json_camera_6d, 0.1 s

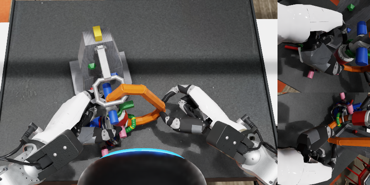R 48 33 810, -94 3 33, 10 -92 37, 17, tips 5 86 180, -5 120 178, -14 82 116, -32 84 115, -51 89 116. L -46 45 777, 88 1 48, 19 91 -38, 46, tips -3 -66 185, -12 -130 181, -21 -81 116, -38 -83 114, -56 -87 113. Camera 861, 3 -42 -91
{"right": {"position": [0.048, 0.033, 0.810], "rotation": [-0.314, -0.385, -0.868, 0.097, -0.922, 0.374], "gripper": 0.017, "thumb": [0.005, 0.086, 0.180], "index": [-0.005, 0.120, 0.178], "middle": [-0.014, 0.082, 0.116], "ring": [-0.032, 0.084, 0.115], "little": [-0.051, 0.089, 0.116]}, "left": {"position": [-0.046, 0.045, 0.777], "rotation": [0.438, -0.420, -0.795, 0.190, 0.907, -0.375], "gripper": 0.046, "thumb": [-0.003, -0.066, 0.185], "index": [-0.012, -0.130, 0.181], "middle": [-0.021, -0.081, 0.116], "ring": [-0.038, -0.083, 0.114], "little": [-0.056, -0.087, 0.113]}}

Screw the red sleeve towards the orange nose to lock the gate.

{"right": {"position": [0.048, 0.033, 0.810], "rotation": [-0.314, -0.385, -0.868, 0.098, -0.922, 0.374], "gripper": 0.000, "thumb": [0.005, 0.086, 0.180], "index": [-0.005, 0.120, 0.178], "middle": [-0.014, 0.082, 0.116], "ring": [-0.032, 0.084, 0.115], "little": [-0.051, 0.089, 0.116]}, "left": {"position": [-0.049, 0.044, 0.776], "rotation": [0.423, -0.494, -0.760, 0.341, 0.863, -0.371], "gripper": 0.054, "thumb": [-0.003, -0.067, 0.185], "index": [-0.012, -0.129, 0.180], "middle": [-0.021, -0.081, 0.116], "ring": [-0.038, -0.083, 0.114], "little": [-0.056, -0.087, 0.113]}}
